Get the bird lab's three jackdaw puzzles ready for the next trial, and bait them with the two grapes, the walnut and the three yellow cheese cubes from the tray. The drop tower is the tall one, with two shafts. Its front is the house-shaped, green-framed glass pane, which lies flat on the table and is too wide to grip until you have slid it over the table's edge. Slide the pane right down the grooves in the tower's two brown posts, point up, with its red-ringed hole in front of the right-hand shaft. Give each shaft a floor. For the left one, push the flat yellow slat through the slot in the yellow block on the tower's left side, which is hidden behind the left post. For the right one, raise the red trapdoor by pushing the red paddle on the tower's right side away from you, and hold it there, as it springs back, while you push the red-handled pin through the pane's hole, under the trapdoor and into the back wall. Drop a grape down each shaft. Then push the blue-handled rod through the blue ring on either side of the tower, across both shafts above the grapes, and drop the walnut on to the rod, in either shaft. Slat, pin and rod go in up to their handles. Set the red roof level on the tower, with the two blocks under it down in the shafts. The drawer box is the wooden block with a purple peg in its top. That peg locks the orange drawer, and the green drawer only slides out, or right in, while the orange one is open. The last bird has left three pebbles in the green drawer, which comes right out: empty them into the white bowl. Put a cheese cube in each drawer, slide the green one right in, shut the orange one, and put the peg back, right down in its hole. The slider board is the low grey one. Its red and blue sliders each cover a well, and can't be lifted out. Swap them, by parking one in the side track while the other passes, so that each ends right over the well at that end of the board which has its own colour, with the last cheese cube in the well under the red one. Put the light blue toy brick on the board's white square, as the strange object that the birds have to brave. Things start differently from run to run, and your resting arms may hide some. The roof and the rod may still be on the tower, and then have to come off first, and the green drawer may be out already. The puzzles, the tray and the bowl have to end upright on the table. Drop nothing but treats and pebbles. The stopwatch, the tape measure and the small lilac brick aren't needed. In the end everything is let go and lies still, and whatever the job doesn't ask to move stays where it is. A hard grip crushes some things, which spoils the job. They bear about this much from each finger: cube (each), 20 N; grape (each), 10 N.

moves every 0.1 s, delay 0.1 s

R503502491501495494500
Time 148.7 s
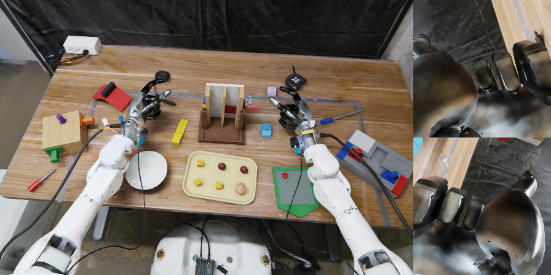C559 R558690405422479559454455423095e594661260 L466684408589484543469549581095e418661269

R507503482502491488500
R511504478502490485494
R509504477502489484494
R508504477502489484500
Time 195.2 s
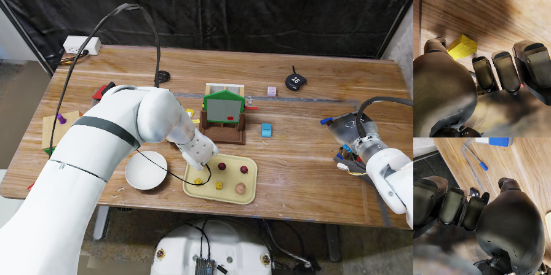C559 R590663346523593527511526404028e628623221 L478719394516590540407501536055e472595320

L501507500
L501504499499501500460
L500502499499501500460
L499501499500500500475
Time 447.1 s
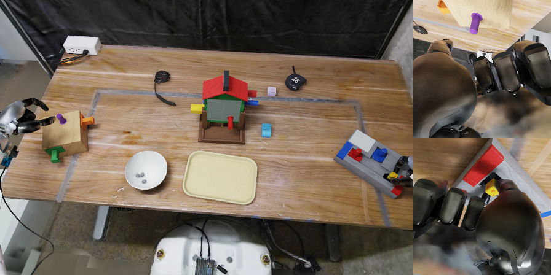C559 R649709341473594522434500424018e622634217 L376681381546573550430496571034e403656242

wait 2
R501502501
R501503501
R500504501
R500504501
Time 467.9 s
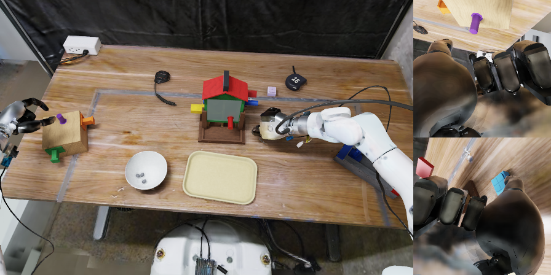C559 R555711390507582557599500487048e613635280 L376681381546573550430496571035e403656242

R500511503500499500500
R500510502
R500509502
R500508502
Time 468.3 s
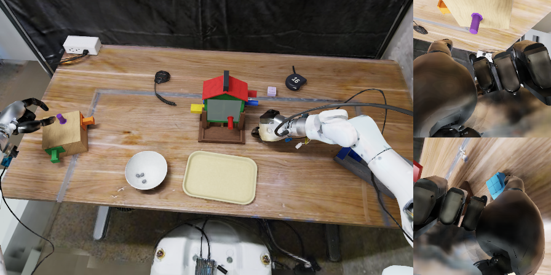C559 R555716391507582557599500488048e611636282 L376681381546573550430496571035e403656242

R500505501
R500505501
R500506501
R499505500
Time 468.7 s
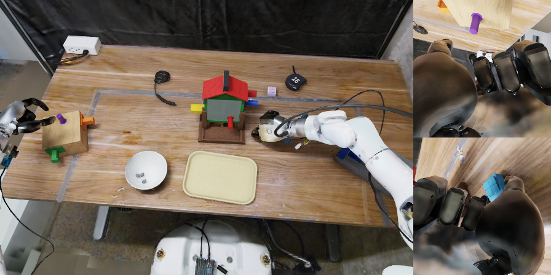C559 R555718392507582557599500488048e610636282 L376681381546573550430496571035e403656242

R499503500500499500460
R499501500500499500460
R500501500500500500475
R500501499500500500475
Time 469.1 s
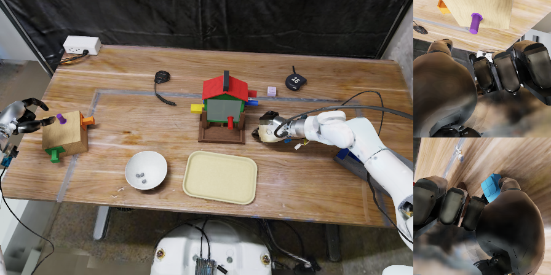C559 R555719392506582557599500489029e609637283 L376681381546573550430496571035e403656242

R500501499500500500475
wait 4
R500486499
R500471499
R511467502500503501490
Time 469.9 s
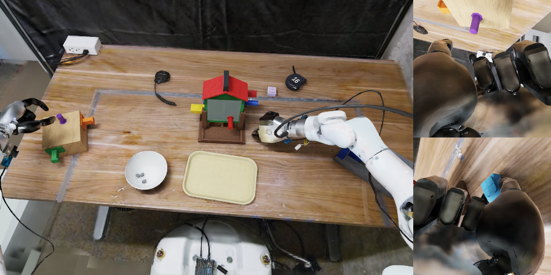C559 R555717391506582556599500489029e611636282 L376681381546573550430496571035e403656242

R522469504501506501490
R533483501500508500490
R535494497499508501490
R536499495499508501490
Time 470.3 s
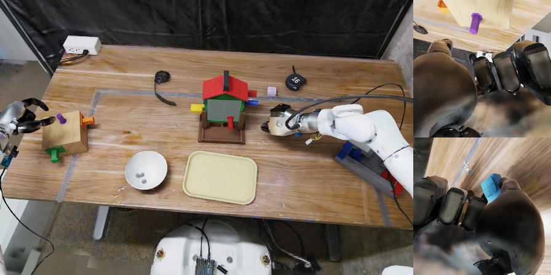C559 R564707391510583555598502480029e616632278 L376681381546573550430496571035e403656242

R537498496499508501490
R536497496499508501490
R537496497500509501490
R537496496500508500490
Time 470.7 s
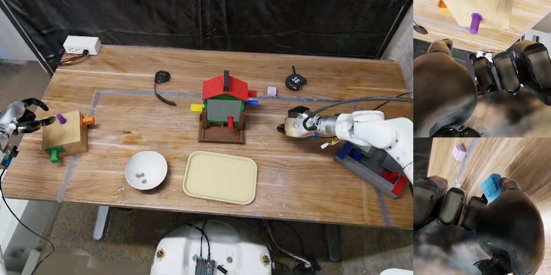C559 R578707388514584552595503469029e621629272 L376681381546573550430496571035e403656242

R536497495500508500490
R535496495500508500490
R536496495500508500490
R536495495500507499490
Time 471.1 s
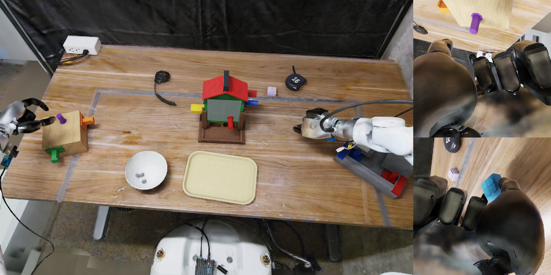C559 R591706385520584550591503459029e624626266 L376681381546573550430496571035e403656242

R536495496500507499490
R537494496500507499490
R537494495500507499490
R538494495501507499490
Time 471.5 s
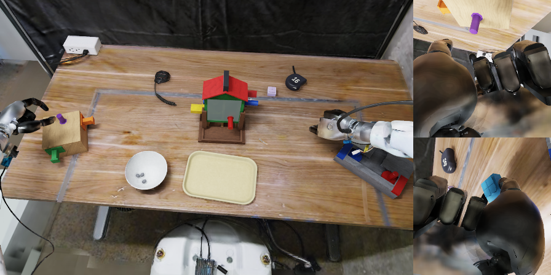C559 R605704382525584548587503450029e627622262 L376681381546573550430496571035e403656242

R537494495501507498490
R537494494501507498490
R536492495501507498490
R537492495501506498490e503496490
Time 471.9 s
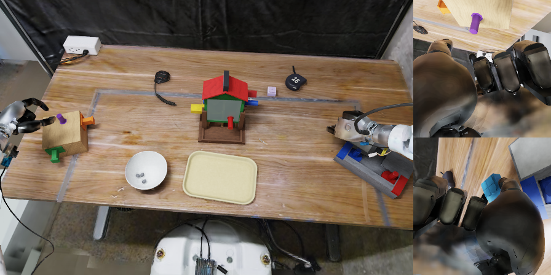C559 R619701380531583546582502442029e630618257 L376681381546573550430496571035e403656242

R537492495501506498490e502498490
R534498496501506499490
R529503496501505499490
R520504497500504499490
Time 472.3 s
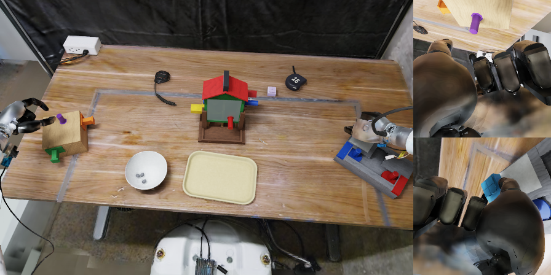C559 R632700377536582544577501436029e631616254 L376681381546573550430496571035e403656242

R510509498
R504511501e495518499
R501513501e494521499
R500509501
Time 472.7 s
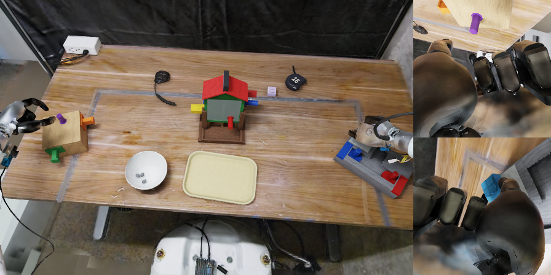C559 R636704376538582543576499435029e630619253 L376681381546573550430496571035e403656242

R502505502
R502505501
R501504501
R500504502e496511499
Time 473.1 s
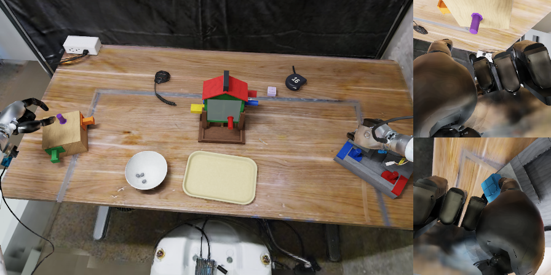C559 R636707376538582543575500434029e629623253 L376681381546573550430496571035e403656242

R500505502e496512499
R500503502
R502501501
hold
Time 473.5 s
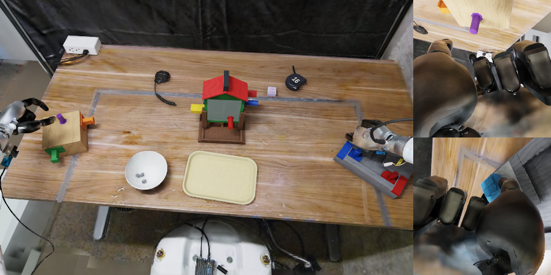C559 R635709376538582543575500434029e628626253 L376681381546573550430496571035e403656242

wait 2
R501500500500500500523
R501500500500500500523
R501500500500500500517
hold
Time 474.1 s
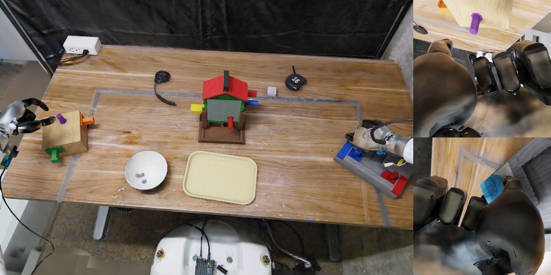C559 R636709376538582543575500434044e628626253 L376681381546573550430496571035e403656242

hold
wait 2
R497486497
R495473494
R493460491
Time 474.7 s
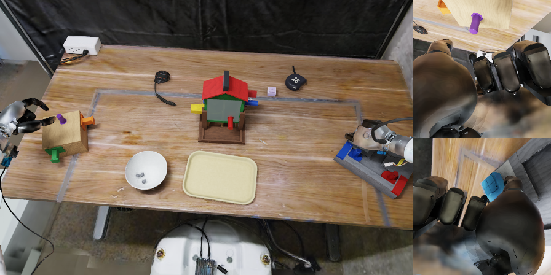C559 R635706375537582543575501434045e629624252 L376681381546573550430496571035e403656242

R491457488
R489453484e507482478
R488451482e504494476
R492466490
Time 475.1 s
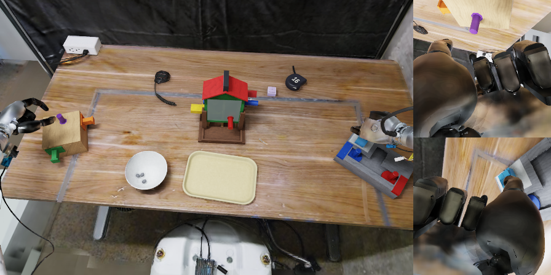C559 R631689370538582542575500434045e632615246 L376681381546573550430496571035e403656242

R498484499
hold
R499502499
hold
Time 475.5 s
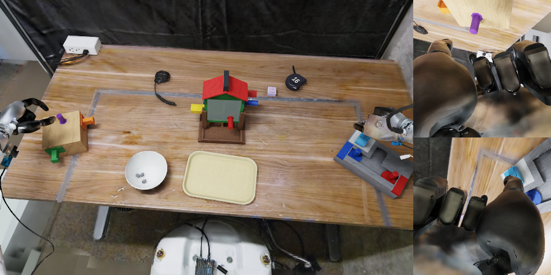C559 R630683369538582543575500434045e632614242 L376681381546573550430496571035e403656242

hold
hold
hold
hold
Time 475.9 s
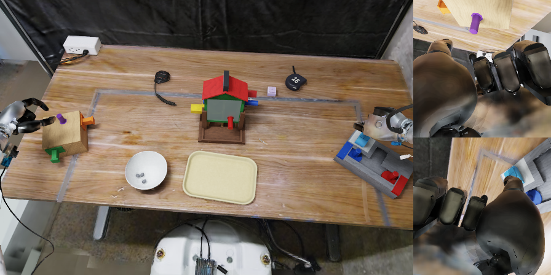C559 R630683369538582543575500434045e632614242 L376681381546573550430496571035e403656242

hold
hold
hold
hold
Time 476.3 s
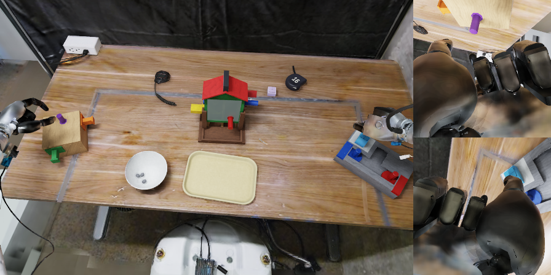C559 R630683369538582543575500434045e632615242 L376681381546573550430496571035e403656242

hold
hold
hold
hold
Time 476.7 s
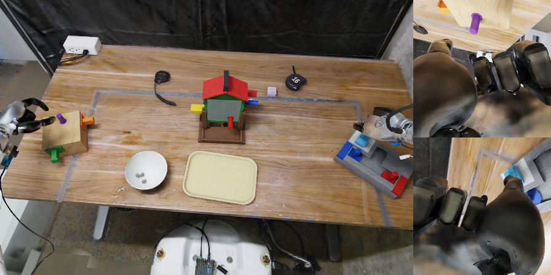C559 R630683369538582543575500434046e632615242 L376681381546573550430496571035e403656242

done
